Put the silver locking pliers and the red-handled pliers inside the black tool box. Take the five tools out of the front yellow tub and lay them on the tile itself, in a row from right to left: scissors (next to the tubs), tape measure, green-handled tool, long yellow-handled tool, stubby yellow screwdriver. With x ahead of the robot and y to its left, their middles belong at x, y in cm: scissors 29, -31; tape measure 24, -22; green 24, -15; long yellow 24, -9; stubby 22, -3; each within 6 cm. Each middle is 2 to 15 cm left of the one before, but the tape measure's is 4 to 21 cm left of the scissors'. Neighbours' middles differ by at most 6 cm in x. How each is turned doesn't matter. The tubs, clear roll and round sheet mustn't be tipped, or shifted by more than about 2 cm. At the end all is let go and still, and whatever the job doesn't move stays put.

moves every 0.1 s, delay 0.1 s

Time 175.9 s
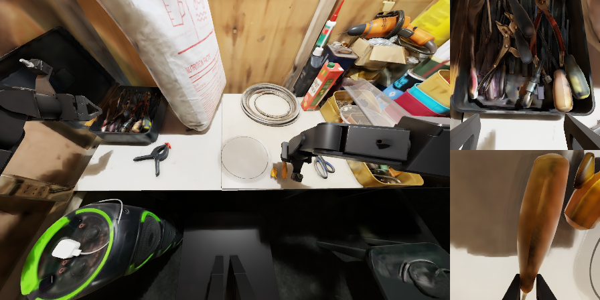C559 R566621309502599515402499521012e624540281 L391575332499574567600500502067e373554225

R499516496498501498517
R498513495498500499517e494505505
R496510496498500500514e495502505
R500508496
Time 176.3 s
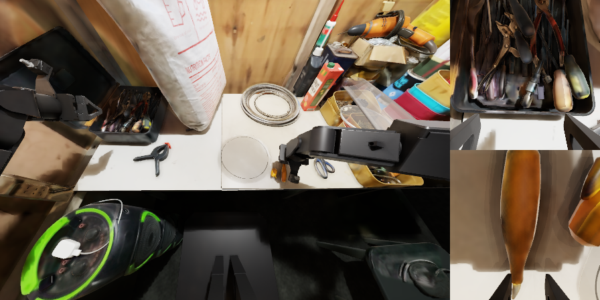C559 R566624309502599516402499521027e623542282 L391575332499574567600500502067e373554225

R499506500
R498505500
R498504500
R499503500
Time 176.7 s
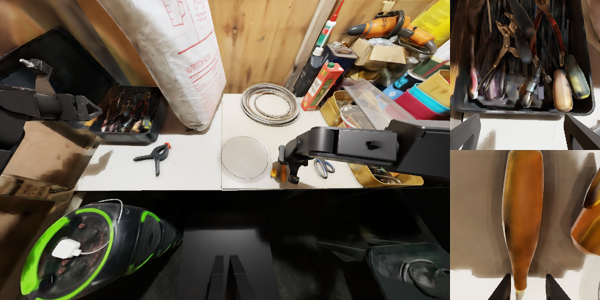C559 R566625309503599514402500521027e623542282 L391575332499574567600500502067e373554225

R500503499
R500502499
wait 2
R501489498
R501476497
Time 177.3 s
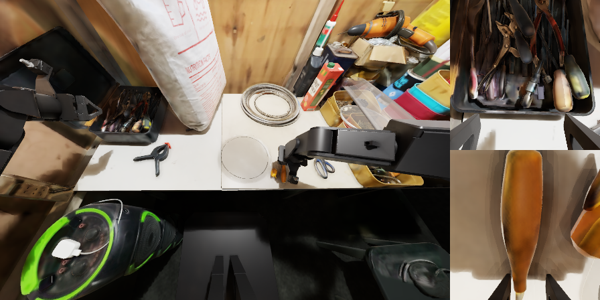C559 R567626308504599513402501522027e623542283 L391575332499574567600500502067e373554225

R508465497503499501517
R516462494504499502517
R540470484506500500509
R552478479509499500500e540460450
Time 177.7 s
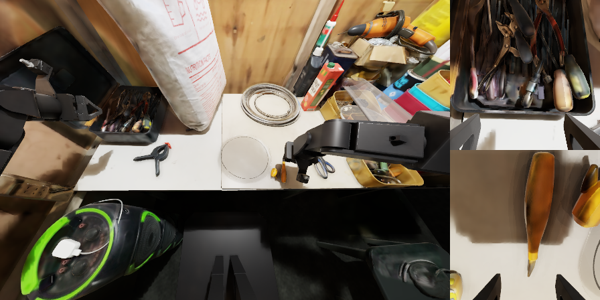C559 R570615307503599516402499521043e628534278 L391575332499574567600500502067e373554225

R564485471509500499500e541457436
R568485471509500498500
R565486470508501499500
R564486468508502499500
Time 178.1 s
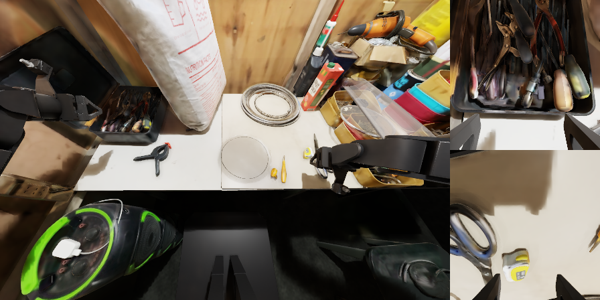C559 R594609300502595530402496518043e642519255 L391575332499574567600500502067e373554225

R565486470509502499500
R567487471509502499500
R574490474509503497500
R579492474508505496500
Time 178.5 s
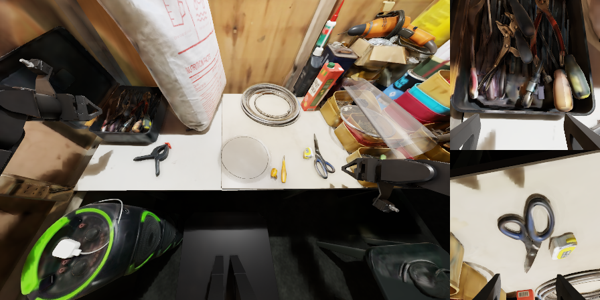C559 R615602291498590544401491514043e647507226 L391575332499574567600500502067e373554225

R580495475507505496500
R581495478507504497500e492478476
R582496481507504496500e494483489
R584495483506504495500
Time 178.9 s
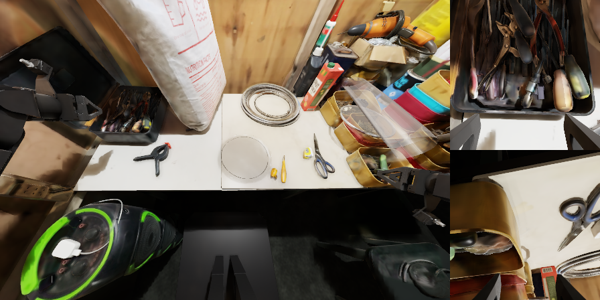C559 R640600285497583556401488513043e645499211 L391575332499574567600500502067e373554225

R568495490506504496500
R556500491504504495500
R530509499501502497500
R515516509
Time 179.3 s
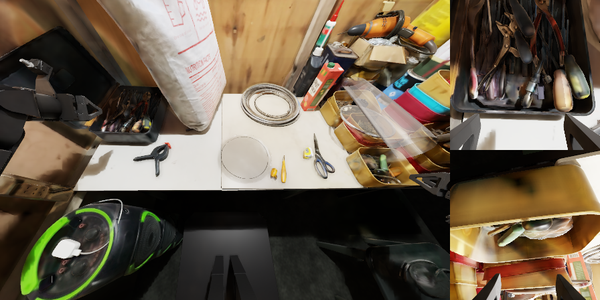C559 R663599282502578562402490515043e645498212 L391575332499574567600500502067e373554225

R500512512
R498504506
R503498499
R504498498
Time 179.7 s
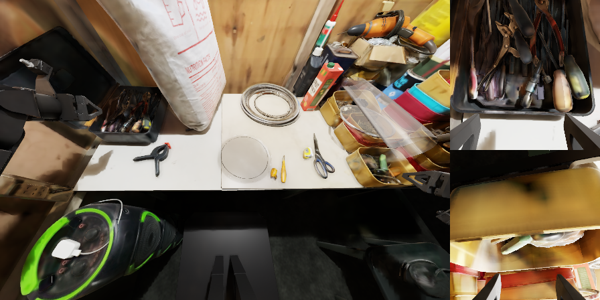C559 R663603286501579562401491514043e646501217 L391575332499574567600500502067e373554225

R504498498
R504498498
R503498498
R503498498
R502499498
hold
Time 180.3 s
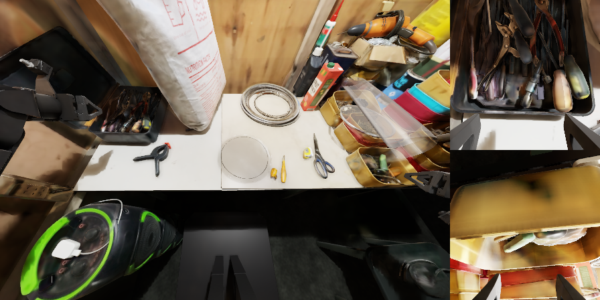C559 R664602285502578562401491515043e646501216 L391575332499574567600500502067e373554225

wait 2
R500503503
R500507506501501500500
R500511509
R497515512
R495517516
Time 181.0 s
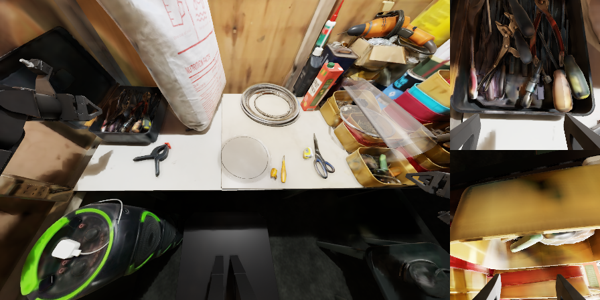C559 R666603286504578563402492517043e646501217 L391575332499574567600500502067e373554225

R496518516
R499518514
R499517512
R498513508
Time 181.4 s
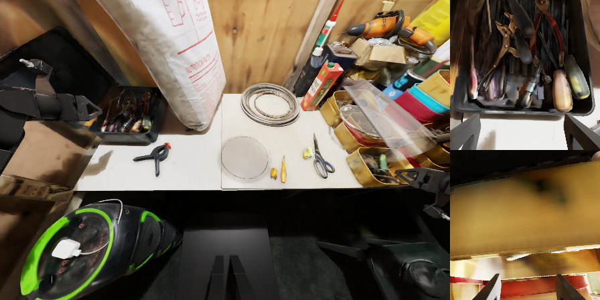C559 R666608291504577563402491517043e647505223 L391575332499574567600500502067e373554225

R497512506
R497511506
R496512508498499501500
R495512508
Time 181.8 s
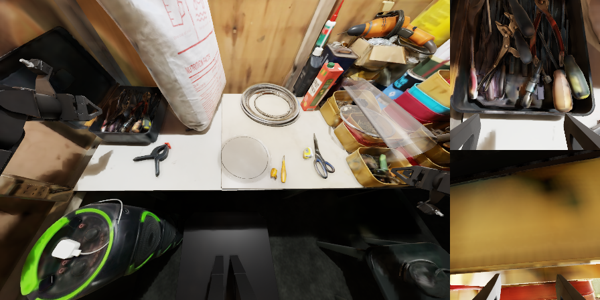C559 R667610293504577564402491517043e647507227 L391575332499574567600500502067e373554225

R496511507
R497512507
R496510505
R495509503
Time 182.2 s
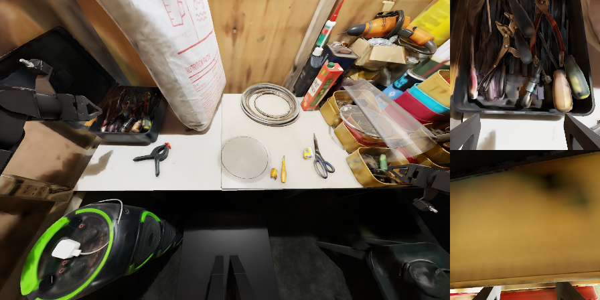C559 R667612296504577563402491517043e647508229 L391575332499574567600500502067e373554225

R495507500
R495507500
R495507500
R495507500
R496507500
R497505499
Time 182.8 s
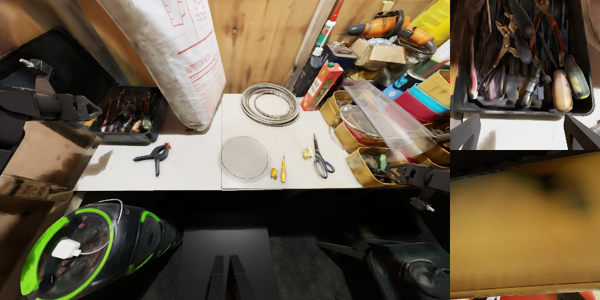C559 R666613296504578563402491517043e647509230 L391575332499574567600500502067e373554225

R499503499
R500502499
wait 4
R500503503500501500500
R501505506
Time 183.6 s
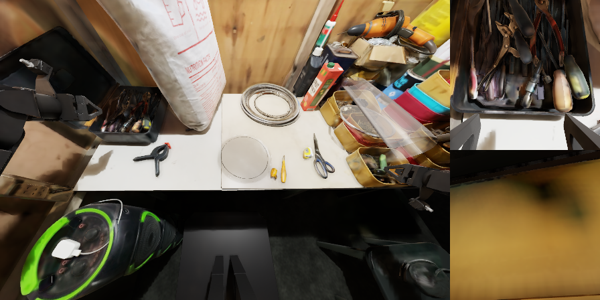C559 R666613296503578562402491517043e647510231 L391575332499574567600500502067e373554225

R500506507
R501506507500501500500
R502506506
R502506506
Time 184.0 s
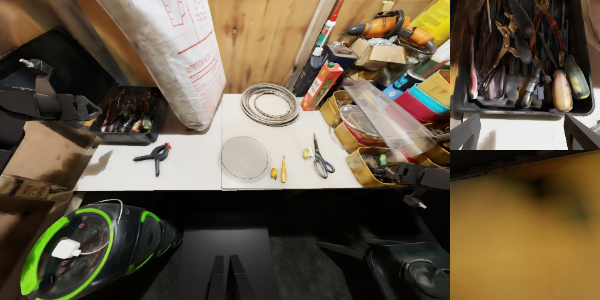C559 R666615299503578563402490518043e647511234 L391575332499574567600500502067e373554225

R502504504
R502503503500501500500
R503504503
R501504503
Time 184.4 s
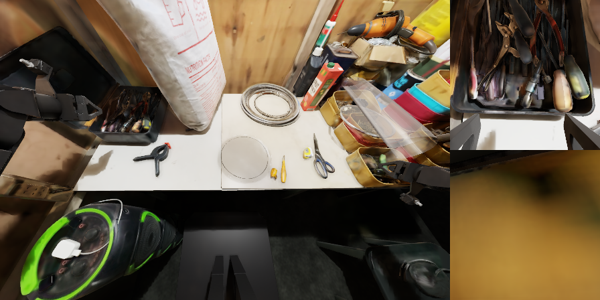C559 R666617301504578562402490519043e647512236 L391575332499574567600500502067e373554225

R500504503
R500502501
hold
hold
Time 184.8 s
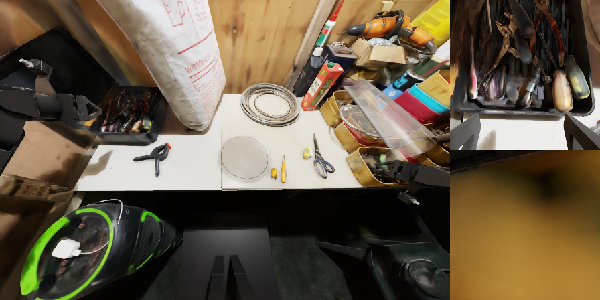C559 R666618302504578562402490519043e647513237 L391575332499574567600500502067e373554225

hold
R501501500500500499460
R501501500500500499460
R500501500500500500472
R499501500500500500482
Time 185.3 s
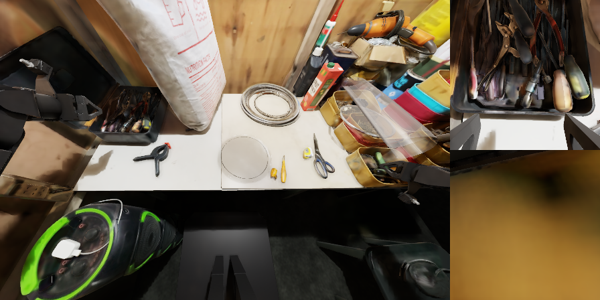C559 R666618302505578562402491519020e647513237 L391575332499574567600500502067e373554225

R499501500500500500482
R499501500500500500482
R499498497
R498495493500499500490
R498492490
R499490488501499500490
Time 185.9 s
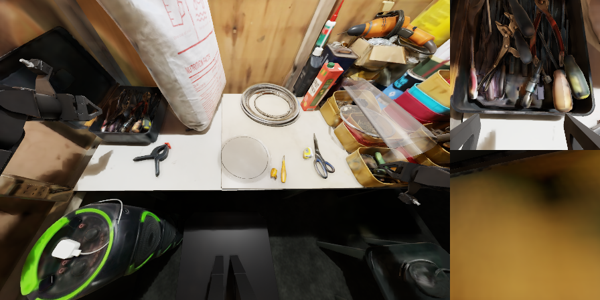C559 R666617301504578562402491518019e647513236 L391575332499574567600500502067e373554225

R500489488
R500489489
R499486488
R499483487501499500490
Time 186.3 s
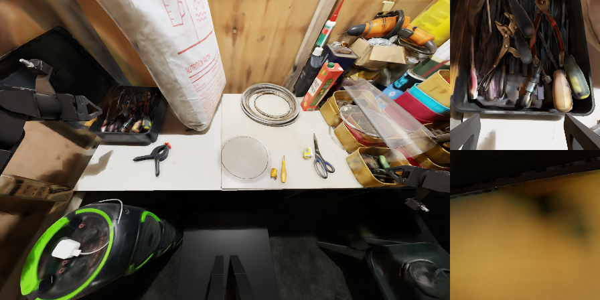C559 R665615296504579562402491517019e647510232 L391575332499574567600500502067e373554225

R500479485
R499477487
R497474488
R496472489
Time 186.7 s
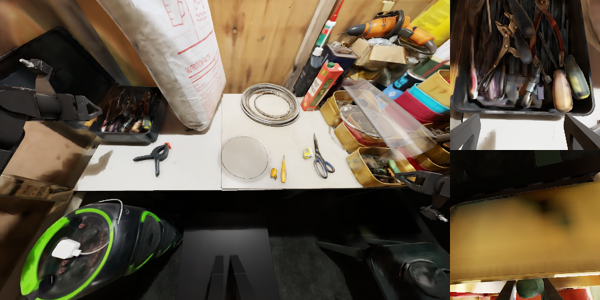C559 R666610288504580560402492517019e647505224 L391575332499574567600500502067e373554225

R498479495503501501490
R499488501503501501490e498493494
R498493506e499497501
R497497502
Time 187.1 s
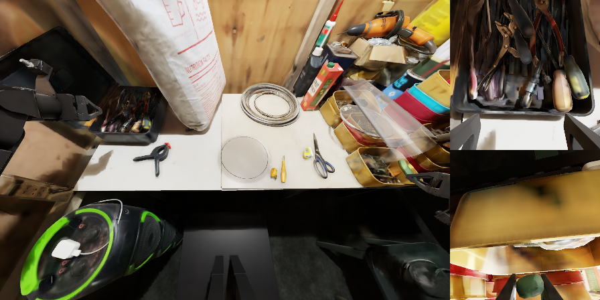C559 R666604286504579562402492517019e646501219 L391575332499574567600500502067e373554225

R496498502
R497499502
R498498502
hold
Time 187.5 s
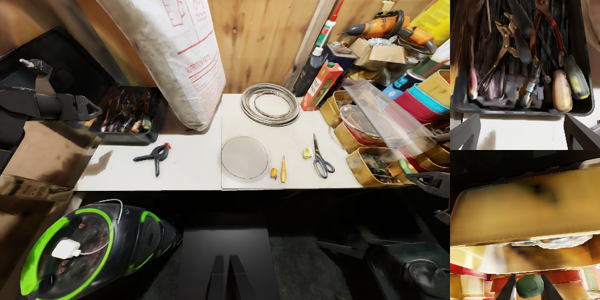C559 R665604286504579562402491517019e646501219 L391575332499574567600500502067e373554225

hold
hold
hold
hold
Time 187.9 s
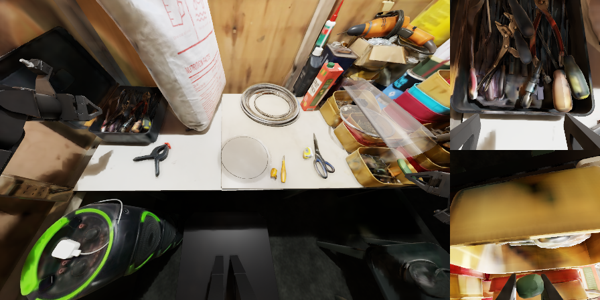C559 R665604286503578562402491517019e646501219 L391575332499574567600500502067e373554225

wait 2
R489500501
R477499503500500499490
R450496506501499499490
R433495508
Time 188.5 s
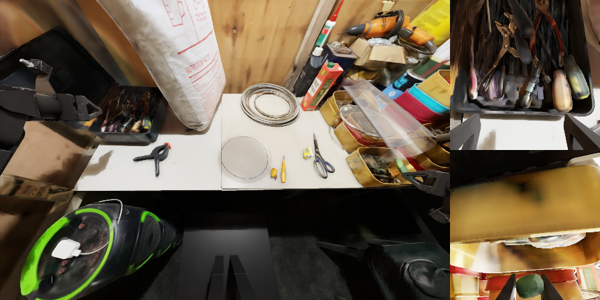C559 R661603287507578562402494520019e646500218 L391575332499574567600500502067e373554225

R416497510501496501490
R414499514501496501490
R412505518501496502490
R409510524502495503490
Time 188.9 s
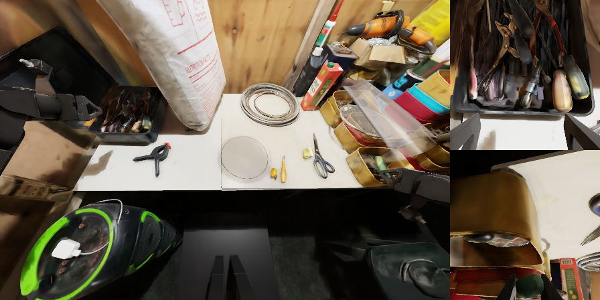C559 R637602289514577562403500523019e646502221 L391575332499574567600500502067e373554225

R410514525501494503490
R415515524501495502490
R418516523501495501490
R419516523501495501490e479564566
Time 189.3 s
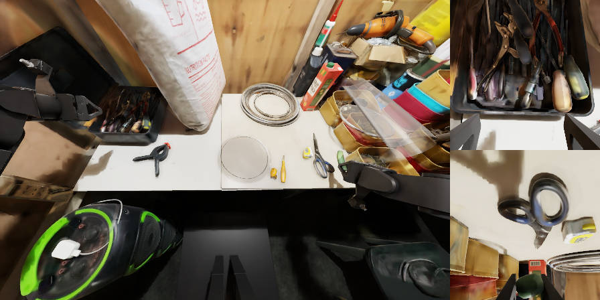C559 R608607298515576563403501523019e646518243 L391575332499574567600500502067e373554225

R429517521501496501490e475564552
R438523512499498502490
R461522509
R476523507
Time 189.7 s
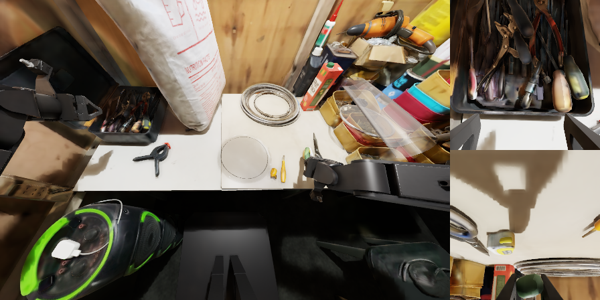C559 R582613304513575565402501519019e637539263 L391575332499574567600500502067e373554225

R496528502
R501531501
R499527500
R500520499
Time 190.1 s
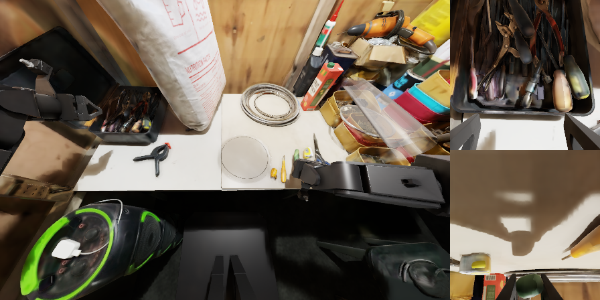C559 R578621306512575565402499519019e633546266 L391575332499574567600500502067e373554225

R500513499500500499514
R499509499500500500514
R499507499499500500512e497501505
R500507500e497501505
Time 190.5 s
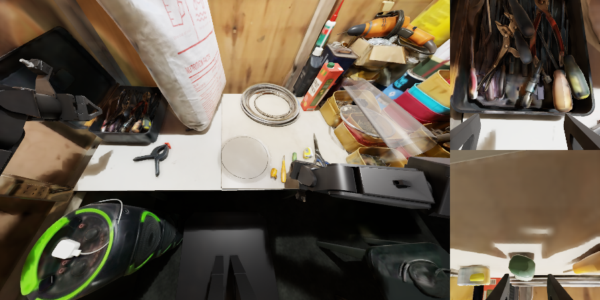C559 R578623305512575565402499520030e632548266 L391575332499574567600500502067e373554225

R501506502
R500502506
R499502503
R499501502
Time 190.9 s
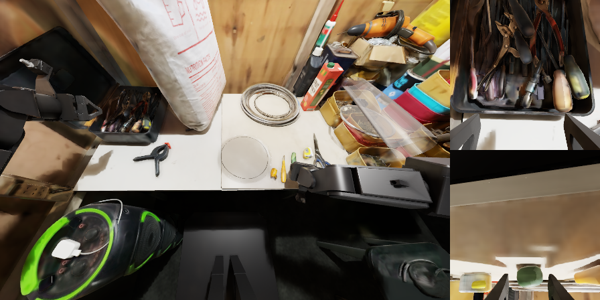C559 R579625305513576564402500520031e632548267 L391575332499574567600500502067e373554225

hold
hold
hold
hold
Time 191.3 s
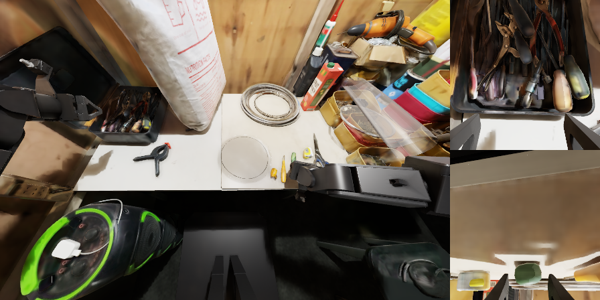C559 R579625306513575564402500520031e632548267 L391575332499574567600500502067e373554225

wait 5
R500489498
R500477496
R497456485501499501540
R499441477502499501540
R498438467501499502535
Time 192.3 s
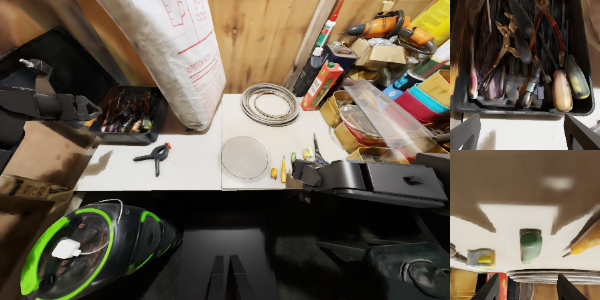C559 R579615302515576563402503520055e633545266 L391575332499574567600500502067e373554225

R496443461501499503515
R494459463501498504506e511478490
R503466483504498500500
R505483491
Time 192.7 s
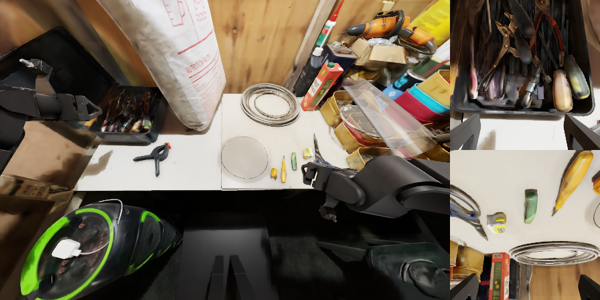C559 R578596290512576564402500519080e638539261 L391575332499574567600500502067e373554225

R502494495
R503497498
R503498497
R503498497
R503498497
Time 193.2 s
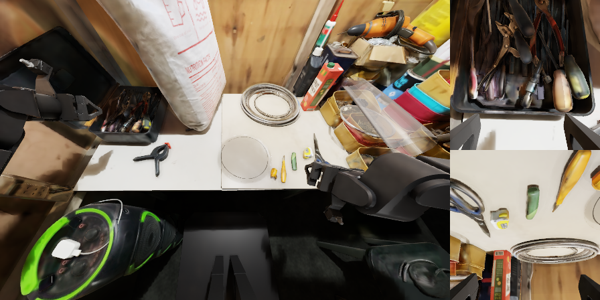C559 R578593288512576564402500519080e639537260 L391575332499574567600500502067e373554225

R502499498
R501500498
hold
hold
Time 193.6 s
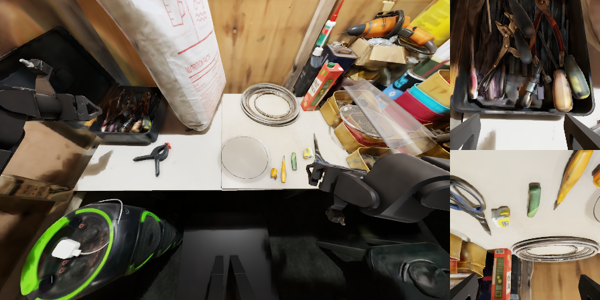C559 R578593288512576564402500519080e639536259 L391575332499574567600500502067e373554225

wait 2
R510506500499500498460
R519510500498499496460
R529515493494498495460
R532514498496497494460e507460495
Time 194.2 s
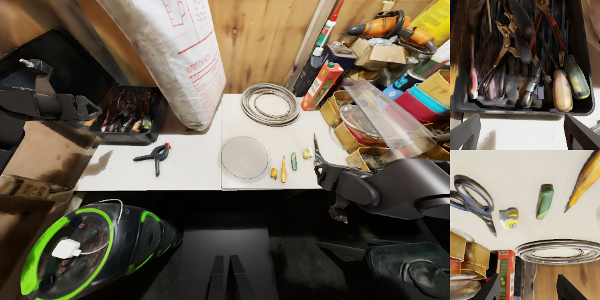C559 R583595289514576564402503518037e641532257 L391575332499574567600500502067e373554225

R536515495495498492472
R537518500496499492490
R540520500495500492500
R541518502496500492500
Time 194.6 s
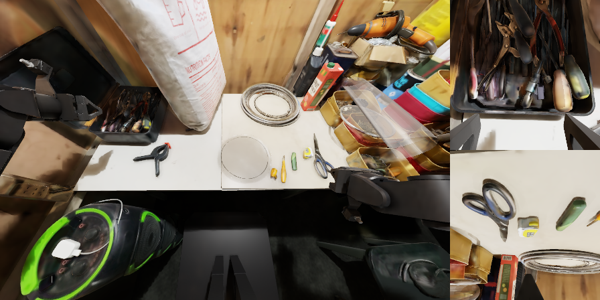C559 R594600289515577562401510512000e643520253 L391575332499574567600500502067e373554225

R542518501496500492500
R543518503497500492500
R543518503496501492500e505499480
R543517504497500491500e504501481
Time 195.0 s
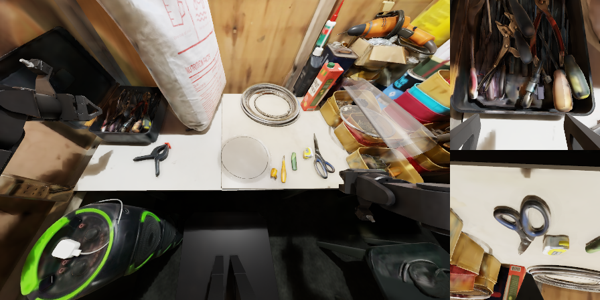C559 R607605290519579558402518507000e645516247 L391575332499574567600500502067e373554225

R544519501497501492500
R543520500496500492500
R541516501497500492500
R540515498497501494500
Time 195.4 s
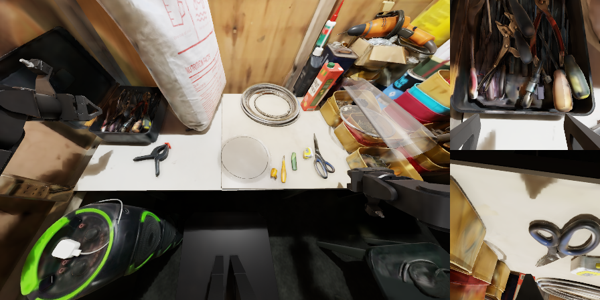C559 R619611292524579556404526504000e646515241 L391575332499574567600500502067e373554225

R536511499498501496500
R535508499499502496500
R524505500500501497500
R521504500
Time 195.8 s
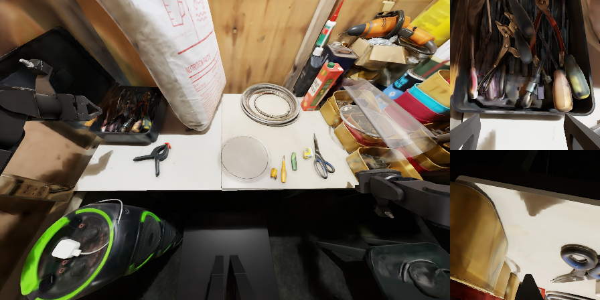C559 R630614291527580554404529504000e647514238 L391575332499574567600500502067e373554225

R519505500
R519503500500501497500
R516502500
R511502501
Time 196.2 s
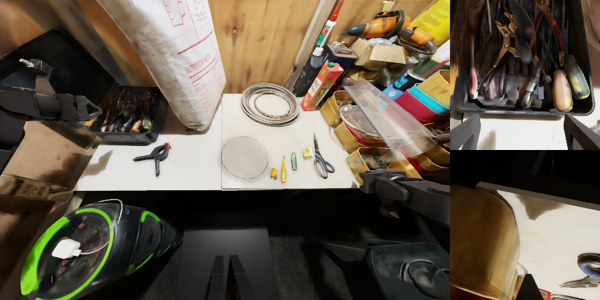C559 R634615291527579555405530503000e647513237 L391575332499574567600500502067e373554225

R512502500
R513501500
R513501501
R513501501
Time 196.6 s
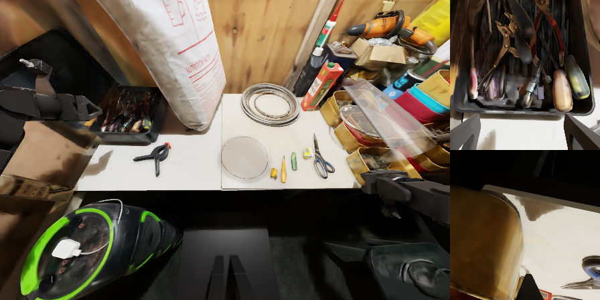C559 R636615291527579554405530503000e647512236 L391575332499574567600500502067e373554225

R513500502
R512500502
R513500502
R513500503
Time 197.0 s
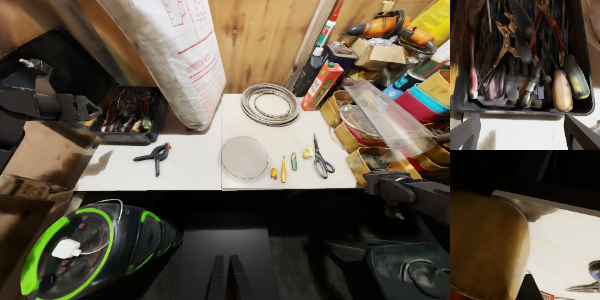C559 R638616290527580554405530503000e647512235 L391575332499574567600500502067e373554225

R511500503
R509499503
R507499504
R507499504
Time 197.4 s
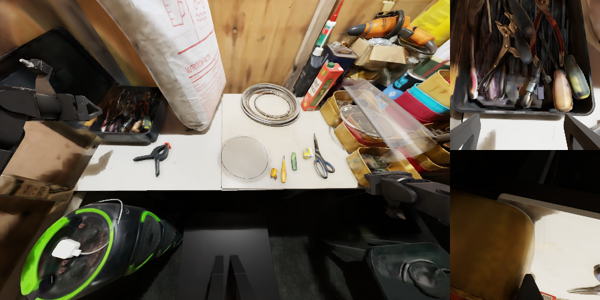C559 R639616290527580554405530503000e647512234 L391575332499574567600500502067e373554225

R507499503
R507500503
R506500503
R505500502
R504500501
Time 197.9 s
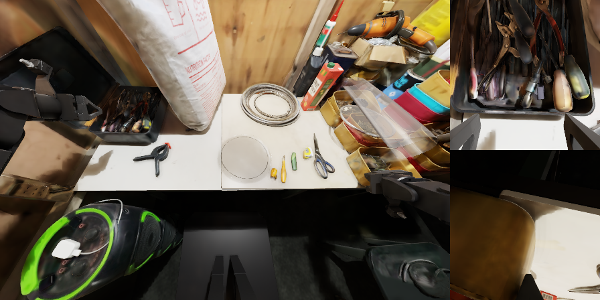C559 R640615291527579554405531503000e647512234 L391575332499574567600500502067e373554225

R502501500
hold
hold
hold
R493497497
